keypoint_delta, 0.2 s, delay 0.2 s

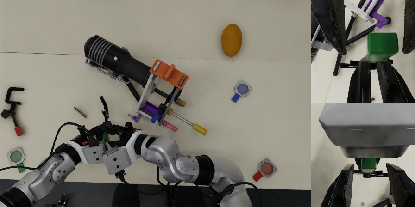R -117 694 93, -79 57 25, -25 -66 71, 37. L -134 733 119, 57 51 65, 24 65 -72, 8. Camera 840, 0 97 25, 100 0 0

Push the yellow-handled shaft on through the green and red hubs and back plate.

R504494498502505497500499504 L499500501497496505500506494
